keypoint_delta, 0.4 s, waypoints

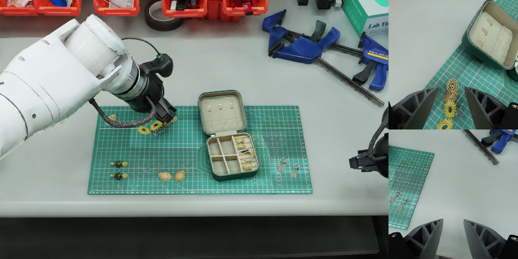R 334 766 463, -9 87 49, 98 0 18, 27. L -60 801 612, 38 88 28, 59 0 -81, 35. Camera 850, 0 82 57, 100 0 0

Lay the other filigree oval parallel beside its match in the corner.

R500500500496500499504500501 L504518503497501504502500497
